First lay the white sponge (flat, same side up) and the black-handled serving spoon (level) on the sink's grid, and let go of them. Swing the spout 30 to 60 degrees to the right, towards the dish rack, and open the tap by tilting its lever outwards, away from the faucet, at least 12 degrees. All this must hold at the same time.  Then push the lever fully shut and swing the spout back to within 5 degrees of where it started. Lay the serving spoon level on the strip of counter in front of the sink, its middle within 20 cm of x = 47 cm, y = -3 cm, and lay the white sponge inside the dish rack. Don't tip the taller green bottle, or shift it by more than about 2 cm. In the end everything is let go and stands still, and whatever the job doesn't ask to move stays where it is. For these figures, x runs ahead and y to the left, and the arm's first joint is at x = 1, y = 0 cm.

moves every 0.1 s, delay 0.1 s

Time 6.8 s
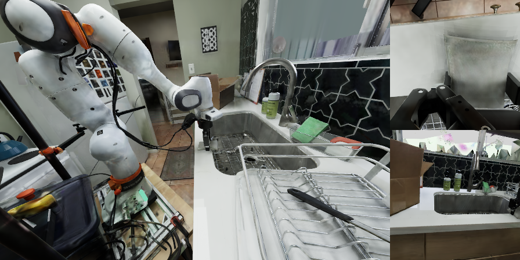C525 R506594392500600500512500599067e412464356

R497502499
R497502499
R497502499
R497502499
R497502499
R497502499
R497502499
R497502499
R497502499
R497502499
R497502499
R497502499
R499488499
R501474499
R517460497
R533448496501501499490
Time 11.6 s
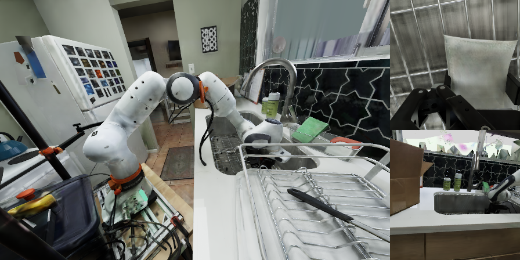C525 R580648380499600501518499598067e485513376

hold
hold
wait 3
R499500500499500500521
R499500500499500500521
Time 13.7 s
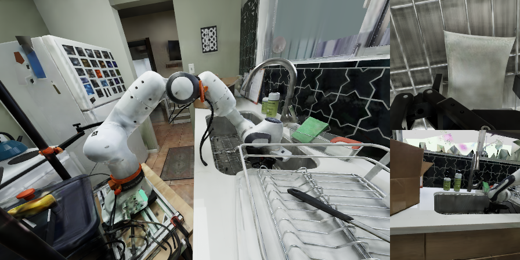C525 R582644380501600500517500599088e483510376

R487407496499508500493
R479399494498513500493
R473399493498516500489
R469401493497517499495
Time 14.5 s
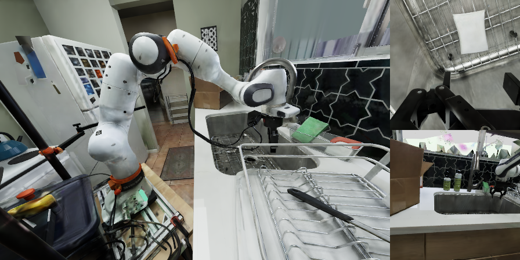C525 R581588376508599492543504590068e462484374

R472410486498518498489
R472411481497519498493
R473421466497521497490
R476430454496522496500
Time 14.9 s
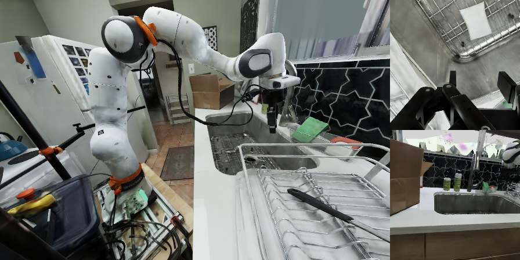C525 R576561370511599487560504580056e451475370

R478451436496522496500
R478468425496522496500
R479489418497520497500
R478503415497519498500
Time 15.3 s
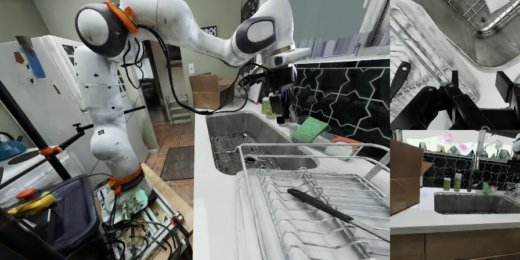C525 R572548347513597479577504564052e444471365

R480510415498518497500
R484512416498517495500
R485512418498516495500
R486511418497516495500
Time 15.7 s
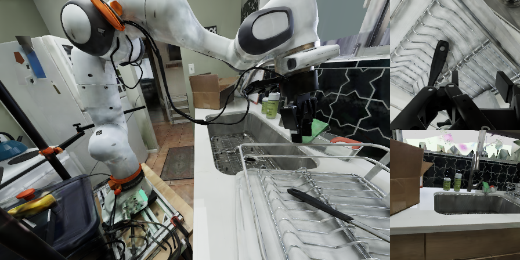C525 R567551319511596473587504548052e444470360

R489510427497514495500
R492510435497513495500
R496509453498510496500
R498507466499507497500
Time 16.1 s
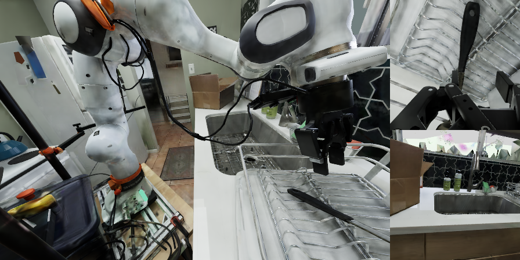C525 R564554297511594468594501535052e445471357

R500505480499505498500
R502503488500503498500
R502501493
R503500495
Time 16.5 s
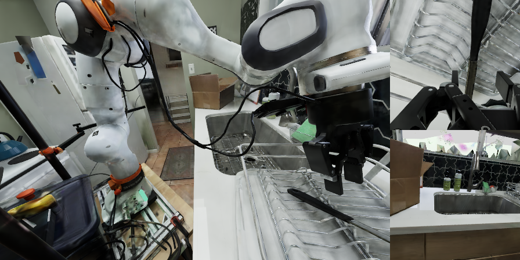C525 R563555291510594467595501532052e446471356

R502500497
R503499499
R503499500
R503499500
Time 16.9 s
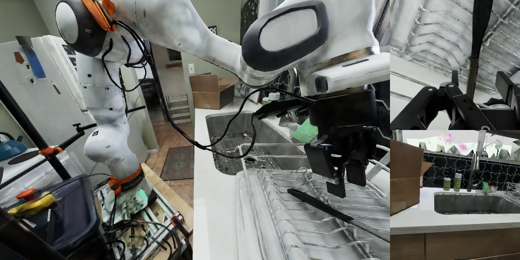C525 R563555290511594466595501531052e446472356

R503499500
R502500500
R502500501
R502500502
R502500503
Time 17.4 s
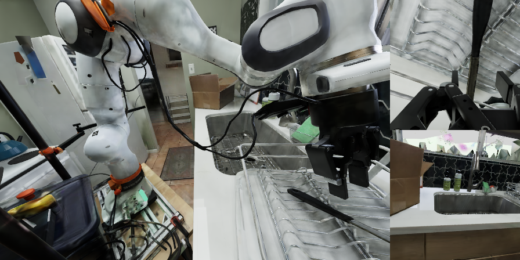C525 R563555290511594467595500531052e446472356

R502500503
R501500502
hold
hold
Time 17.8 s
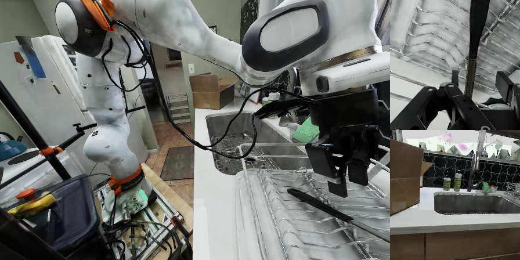C525 R564555290512594467595499531052e447472356

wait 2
R503513494500503501500
R506526489500505501500
R508538484499506501500
R510545482499505500500
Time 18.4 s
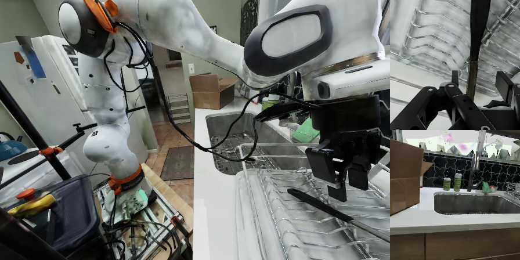C525 R564560289510594468596499528052e450473356

R509540484499504500500
R508533487
R506521491
R505512494
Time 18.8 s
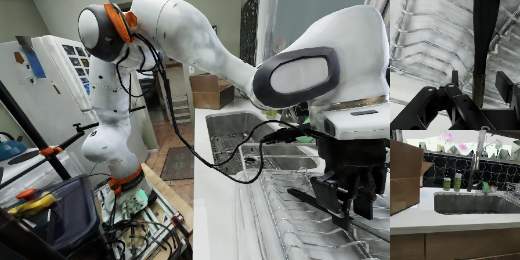C525 R566572284508594467597500525052e457477356

R503505497
R503502498
hold
hold
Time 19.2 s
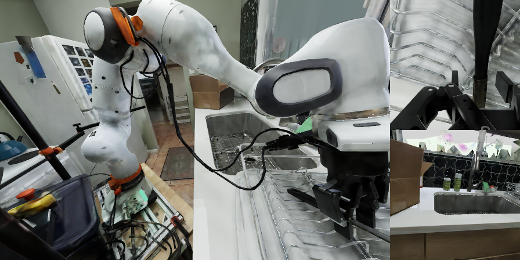C525 R566574283508594467597500524052e459479356

hold
hold
hold
hold
hold
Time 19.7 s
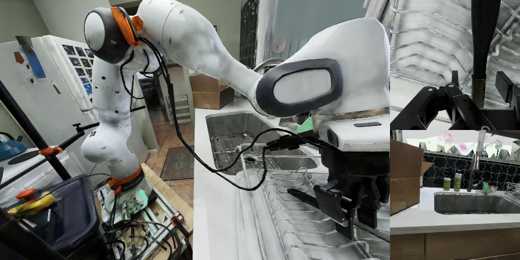C525 R567574283509594467597500524052e459479356

hold
R499500500500500500460
R499500501500500500460
R499500501500500500460
R499500501500500500462
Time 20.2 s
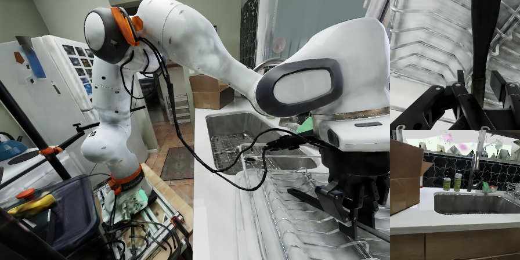C525 R567574283509594467597500525029e459479356

R499500501500500500471
R499500501500500500481
R499500501500500500483
R499500501500500500483
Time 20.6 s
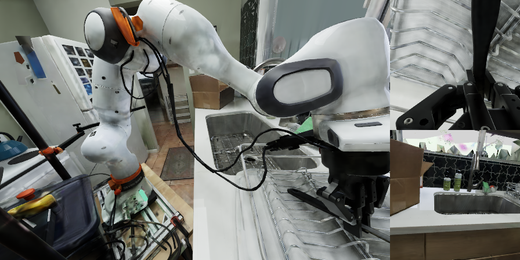C525 R567574283509594467597500525017e459479356

R499500501500500500484
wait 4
R498485503505501501490
R497470505510501502490
R494445511520503505490
R493423515527504506490
R491420532526503506490
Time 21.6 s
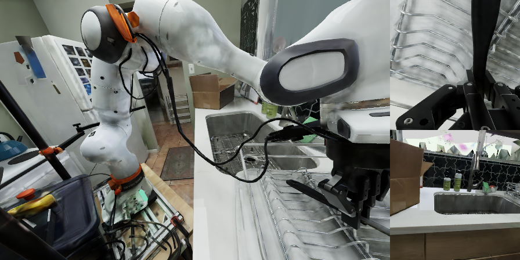C525 R565565286505598481598500521017e457478354

R491426546522502505490
R489453568514501504490
R488476584508501503490
R484492593503503503490
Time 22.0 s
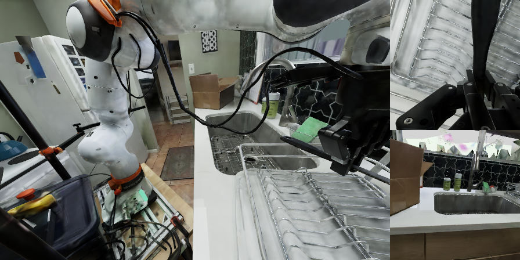C525 R564546302503600500598497521017e452475353

R478500596501504503490
R472501593499504503490
R470500589499504502490
R471499585498504500490
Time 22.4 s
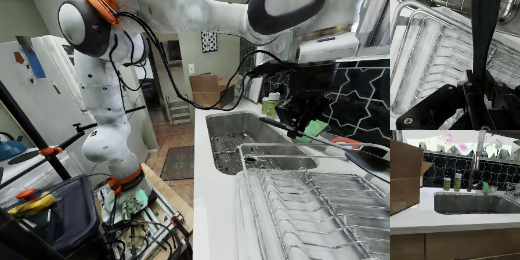C525 R561546333500600502598500521017e444471358

R472500583498504500490
R474500582498504499490
R475501582498505499490
R477501581497505499490
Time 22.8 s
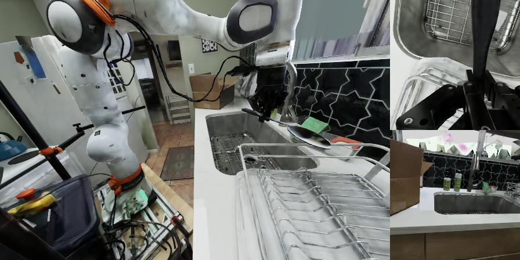C525 R554546362500600503598500520017e436467360

R478501580497505499490
R480504579497505499490
R482507577497505499490
R485525567497505499490
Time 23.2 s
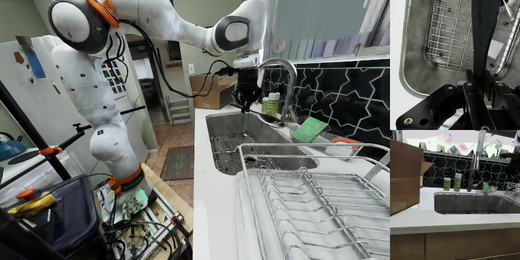C525 R548547390500600503598500519017e432467363

R487542558497505499490
R493566535497505500490
R497583517497504500490
R501593502497504500490
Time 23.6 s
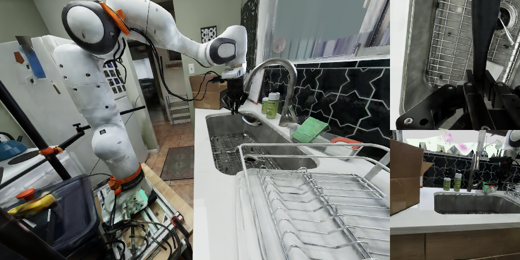C525 R544562407500600502598499519017e434468367

R502596495498504500490
R502596495498504500490
R501594496499504500490
R501593497500504500490
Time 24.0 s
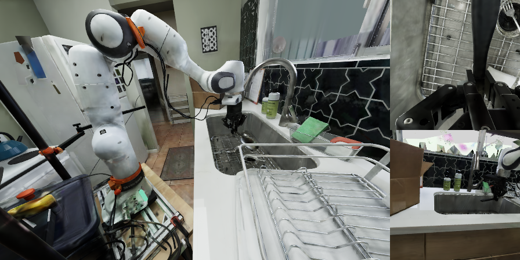C525 R544591406501600500598499518017e443472373

R502593497500503501490
R502594497
R504594497
R505587497
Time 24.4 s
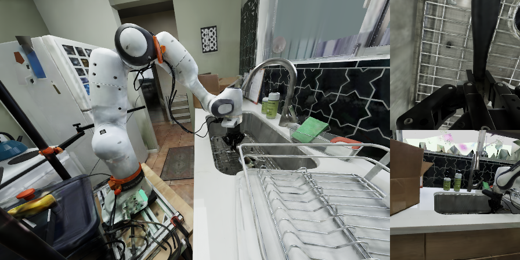C525 R543619406500600500599500516017e454480380

R505579497
R507560498
R509544499
R510528500
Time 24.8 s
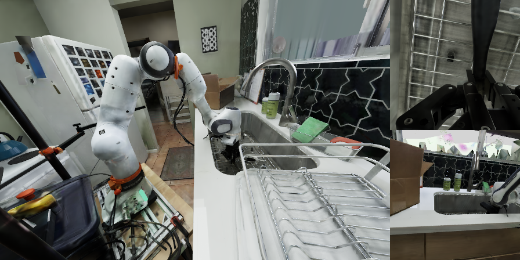C525 R542640405500600499599500516017e464489386

R510518500
R508511500
R507508500
R506505500
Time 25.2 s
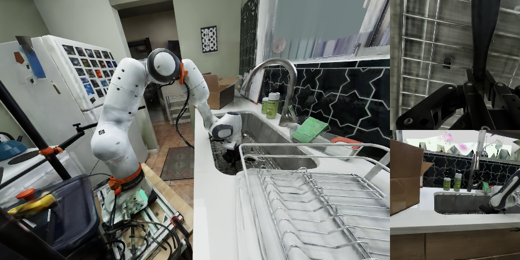C525 R543644405500600499599500516017e467493387

R505504499
R505504499
R505504499
R504504499
R504503499
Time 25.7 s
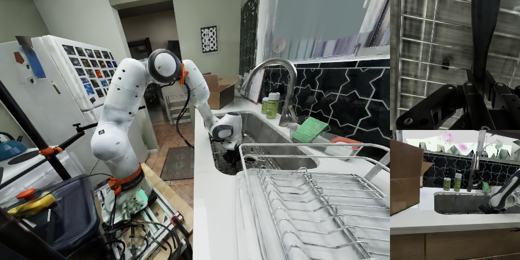C525 R544644406500600500599500516017e468493387

R502502499
hold
hold
hold
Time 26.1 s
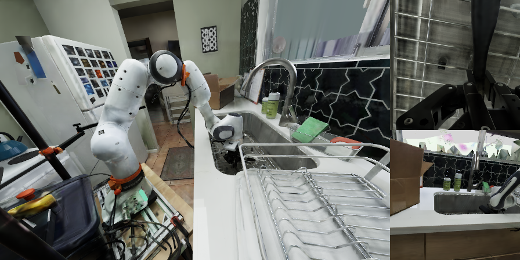C525 R545645405500600500599500515017e468494387

hold
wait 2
R499499500500500500533
R499499500500500500533
R499499500500500500533
